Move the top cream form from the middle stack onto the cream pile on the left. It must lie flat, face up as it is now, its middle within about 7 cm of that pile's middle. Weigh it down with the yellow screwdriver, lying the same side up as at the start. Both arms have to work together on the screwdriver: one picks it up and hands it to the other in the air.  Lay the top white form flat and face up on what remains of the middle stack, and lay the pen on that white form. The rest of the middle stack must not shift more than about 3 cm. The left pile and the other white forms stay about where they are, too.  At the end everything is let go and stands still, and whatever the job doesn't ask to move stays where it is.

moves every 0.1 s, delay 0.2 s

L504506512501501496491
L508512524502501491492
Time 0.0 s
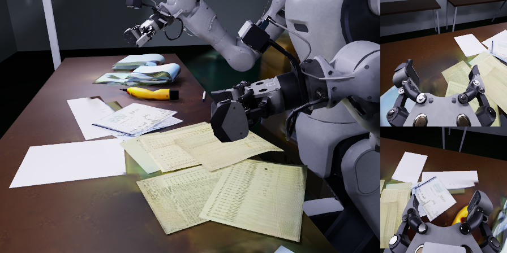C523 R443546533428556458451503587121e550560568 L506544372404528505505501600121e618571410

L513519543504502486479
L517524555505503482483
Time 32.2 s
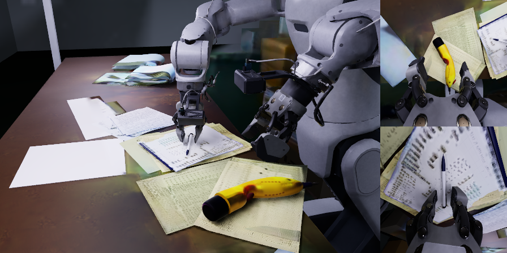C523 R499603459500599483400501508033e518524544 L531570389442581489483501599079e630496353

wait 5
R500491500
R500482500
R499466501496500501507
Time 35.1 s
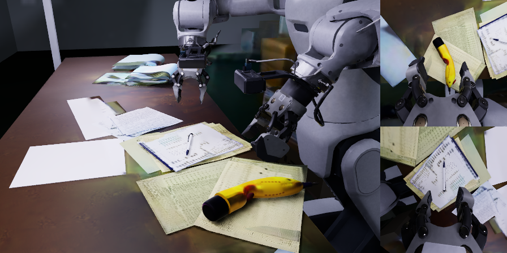C523 R499574462498591460400501507059e520515564 L531570389442581489483501599079e630496353

done
